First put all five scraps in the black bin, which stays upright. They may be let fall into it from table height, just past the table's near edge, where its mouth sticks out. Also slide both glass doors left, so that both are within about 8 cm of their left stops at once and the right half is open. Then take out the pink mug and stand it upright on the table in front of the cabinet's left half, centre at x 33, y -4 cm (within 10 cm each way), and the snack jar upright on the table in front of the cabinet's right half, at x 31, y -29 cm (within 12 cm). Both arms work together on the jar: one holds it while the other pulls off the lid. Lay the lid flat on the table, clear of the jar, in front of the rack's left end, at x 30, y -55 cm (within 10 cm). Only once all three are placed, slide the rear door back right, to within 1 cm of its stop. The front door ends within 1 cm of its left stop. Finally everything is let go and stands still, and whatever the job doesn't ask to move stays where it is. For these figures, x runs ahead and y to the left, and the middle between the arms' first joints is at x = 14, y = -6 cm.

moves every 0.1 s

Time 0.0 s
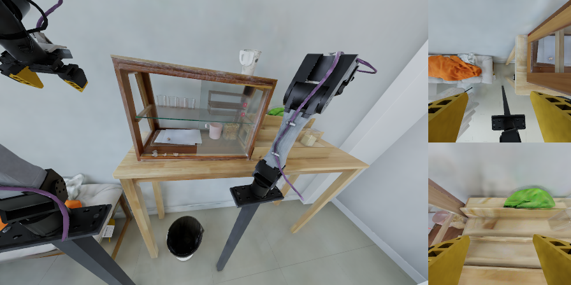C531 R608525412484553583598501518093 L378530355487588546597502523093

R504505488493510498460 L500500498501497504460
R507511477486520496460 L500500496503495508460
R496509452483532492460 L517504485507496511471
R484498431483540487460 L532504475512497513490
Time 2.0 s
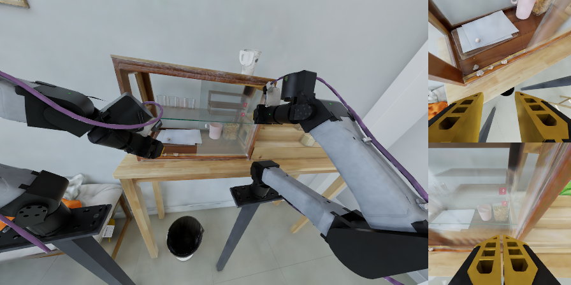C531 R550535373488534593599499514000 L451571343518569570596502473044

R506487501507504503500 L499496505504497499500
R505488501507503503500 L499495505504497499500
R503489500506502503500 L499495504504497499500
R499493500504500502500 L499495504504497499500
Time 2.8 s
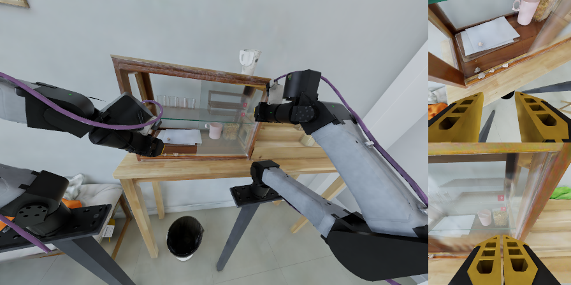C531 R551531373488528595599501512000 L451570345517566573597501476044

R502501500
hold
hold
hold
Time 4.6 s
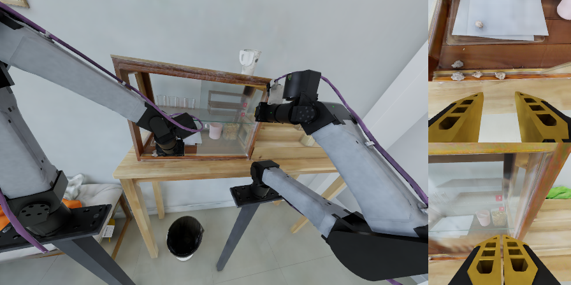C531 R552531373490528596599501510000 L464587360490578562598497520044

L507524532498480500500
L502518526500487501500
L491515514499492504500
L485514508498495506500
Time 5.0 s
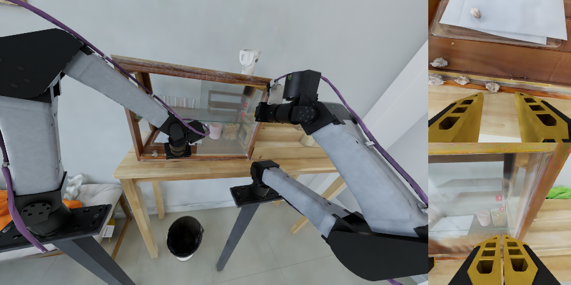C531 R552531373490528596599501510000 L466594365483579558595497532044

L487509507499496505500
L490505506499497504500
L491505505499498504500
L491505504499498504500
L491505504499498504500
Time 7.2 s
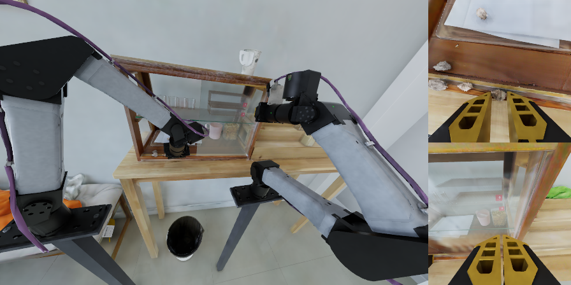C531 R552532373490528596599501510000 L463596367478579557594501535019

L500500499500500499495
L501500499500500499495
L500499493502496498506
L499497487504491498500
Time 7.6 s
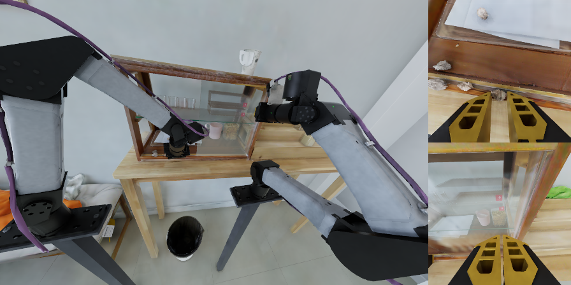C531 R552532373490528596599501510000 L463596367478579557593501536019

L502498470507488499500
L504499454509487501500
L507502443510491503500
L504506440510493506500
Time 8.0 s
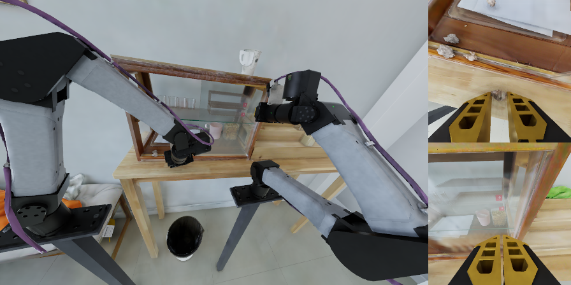C531 R552532373490528596599501510000 L468595356475576560590495543019

L496510449509495508500
L492511456508497509500
L489508470506498509500
L487505479505500509500
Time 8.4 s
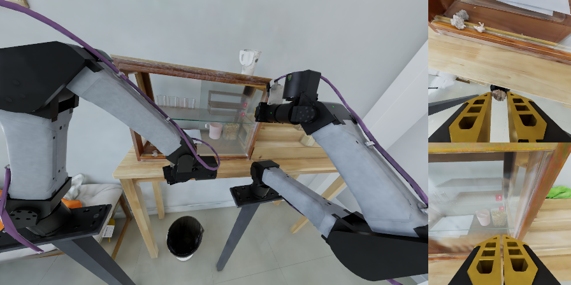C531 R552532373490528596599501510000 L471599340472571565590495544019

L486503489503500508500
L487501494503500507500
L487501496502500507500
L488501496502501507500
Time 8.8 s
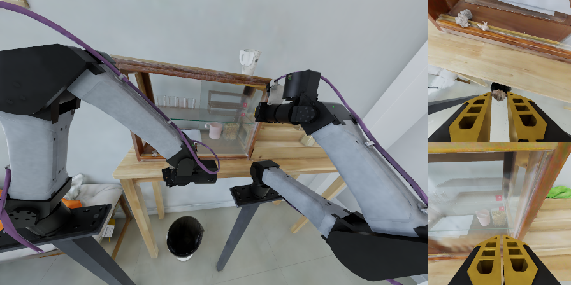C531 R552532373490528596599501510000 L471599339471570565589495545019

L488501496501501507500
L488502496501502507500
L489502496501501507500
L492502497501501505500
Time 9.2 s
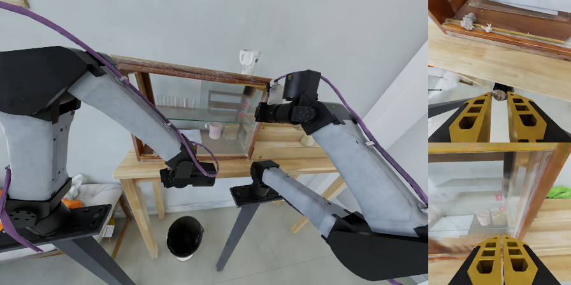C531 R552532373490528596599501510000 L468599339469568566590498544019

L497500498
hold
hold
hold
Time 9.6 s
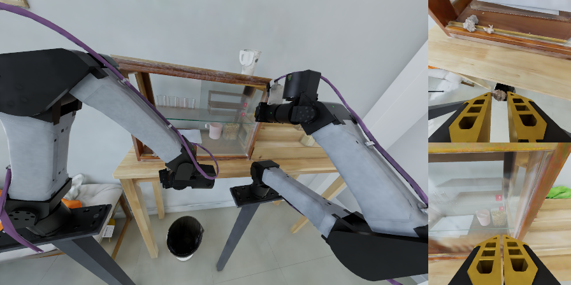C531 R552532373490528596599501510000 L468599338467567567590500544019

hold
L497499505497499501516
L493498509494499502516
L483493525490494500510
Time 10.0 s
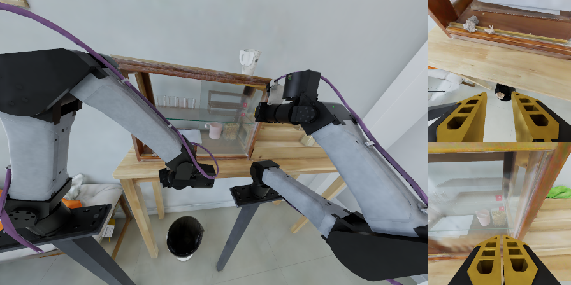C531 R552532373490528596599501510000 L466599339466567566589502545034

L474488539487490499500
L470481550487487494500
L474474554490487488500
L486473549494490485500
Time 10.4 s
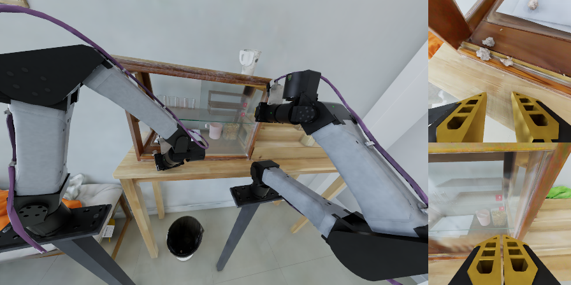C531 R552532373490528596599501510000 L453597354454572551579508560034

L493477545498493484500
L501488533499497486500
L505496525501499487500
L509499517501501489500
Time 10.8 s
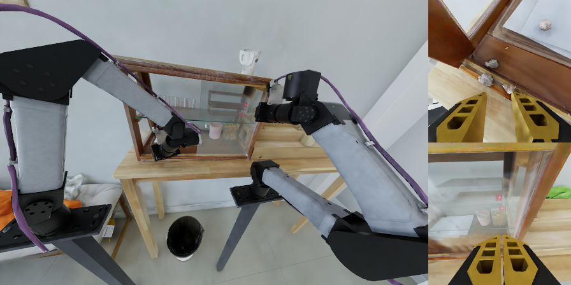C531 R552532373490528596599501510000 L447595361453575546575508565034

L509502512500501490500
L508502511501500490500
L508501511501500491500
L508501511501500491500
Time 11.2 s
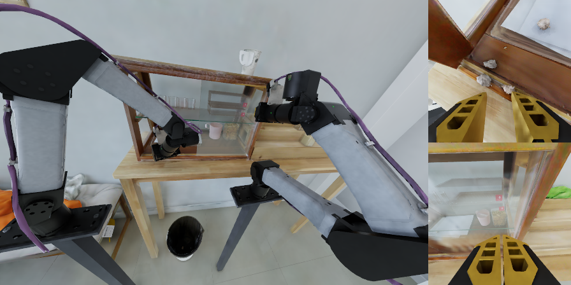C531 R552532373490528595599501510000 L448596362453576546576508565034

L508501510501500491500
L508501510501500491500
L508501510501499491500
L507501510501499491500
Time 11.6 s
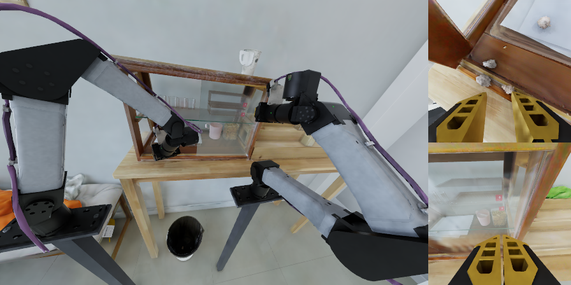C531 R552532373490528595599501510000 L448596362455577545576508564034

L506500509502499492500
L506500509503499493500
L506500509503499494500
L506500509503499495500
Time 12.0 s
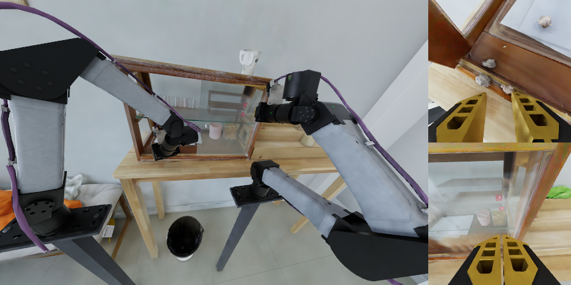C531 R552532373490528595599501510000 L448596362456578544576507564034

L506500509503499495500
L506500509503499495500
L506500508503499495500
L506499508503500495500
L506499508503500495500
L506499508503499495500
L506499508504499495500
L505499508504499496500
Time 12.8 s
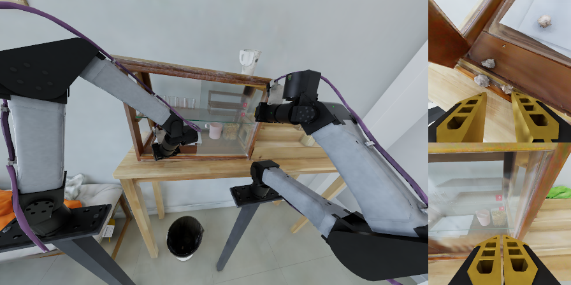C531 R552532373490528595599501510000 L448596362457579544576506564034

L505499508503499496500
L504499506503499496500
L503499503
L502499500
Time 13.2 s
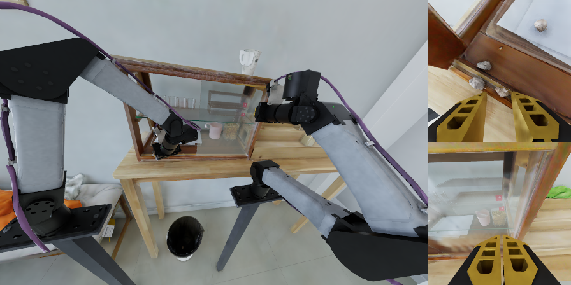C531 R552532373490528595599501510000 L449596364458579545576502565034

L502499500
L502499500
L502499500
L502499500
L502499500
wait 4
L502499500500501500495
L501499500500501500495
L501499500500500500492
L499499499500500501492
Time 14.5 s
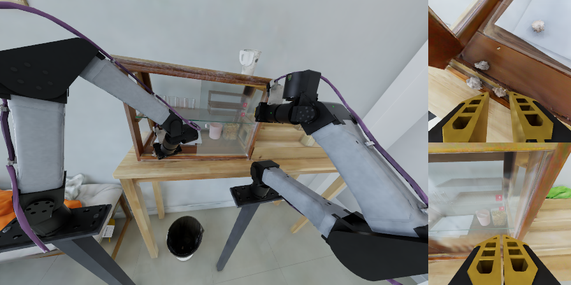C531 R552532373490528595599501510000 L450596365460579546576500565025

L499500498499500501492
L497500498499500502492
L497500498499500502492
L497500498499500502492
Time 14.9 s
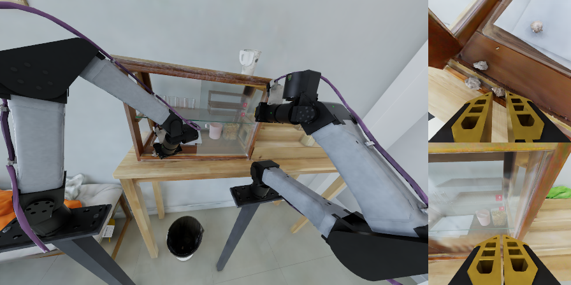C531 R552532373490528595599501510000 L450596365460579547576499565015

L497500498499500502493
L497500498499500502494
L498501499499500501495
L498501499499500501495
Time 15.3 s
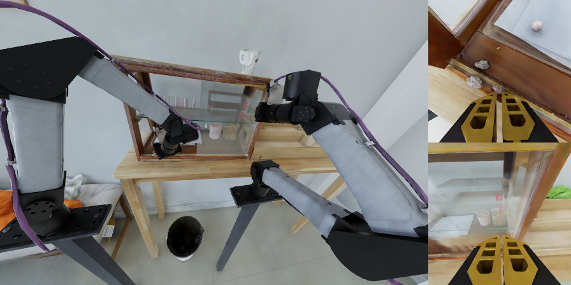C531 R552532373490528595599501510000 L450596364460579547576500565002

hold
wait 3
L502499495501500501500
L505497490503499501500
L516497474506503503500
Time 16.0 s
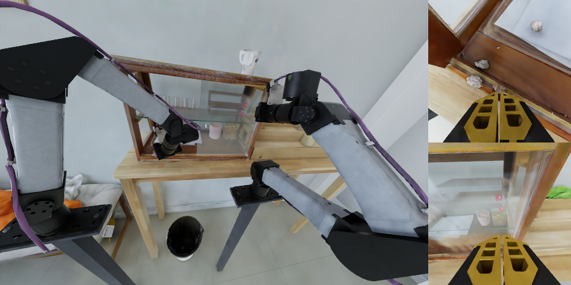C531 R552532373490528595599501510000 L450596364460579547576500565000

L526498460509506505500
L533501448510511506500
L533504445511513506500
L524507453510512507500
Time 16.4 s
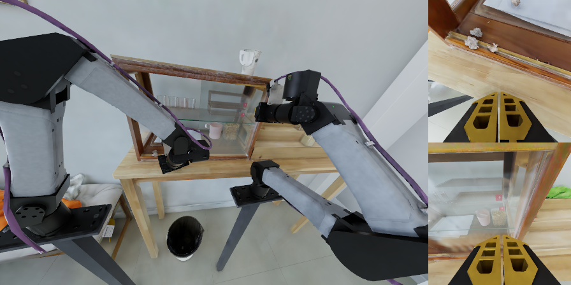C531 R552532373490528595599501510000 L464596347467574559586497552000

L517510461508510507500
L507509474506506506500
L502507483505504506500
L497504491504502505500
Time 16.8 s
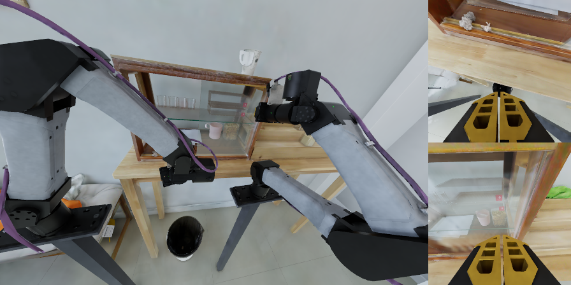C531 R552532373490528595599501510000 L469598339470571564590497544000

L495503495503501505500
L494502497503500505500
L494502498503500505500
L494502498503500505500
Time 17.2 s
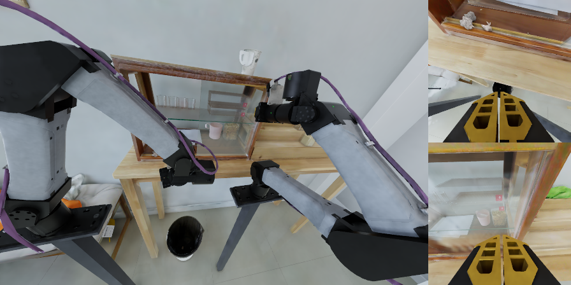C531 R552532373490528595599501510000 L469599339470570565590497544000

L495502498502501504500
L496501498502501504500
L497500499
L498500499
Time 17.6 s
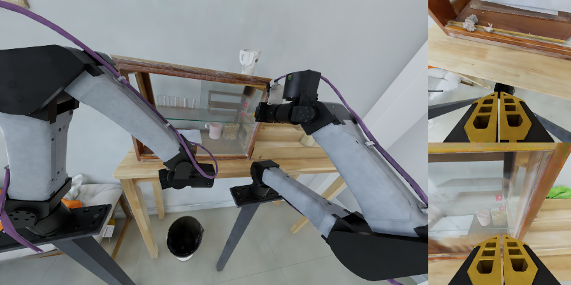C531 R552532373490528595599501510000 L467599338468567567590500544000

hold
hold
hold
hold
L496500504496498500534
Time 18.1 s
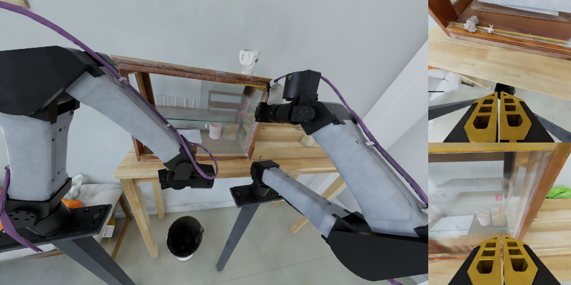C531 R552532373490528595599501510000 L467599338468567567590500544000

L492499509493497501534
L483494525489491499520
L475489538484485497500
L472482551484481492500
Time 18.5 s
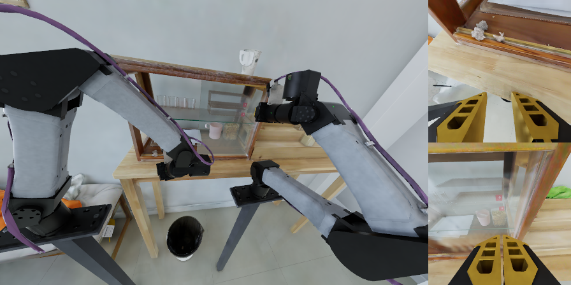C531 R552532373490528595599501510000 L459599346458571557583506555034

L475475555486481487500
L482476549491486485500
L488478544495490484500
L496486532498495486500
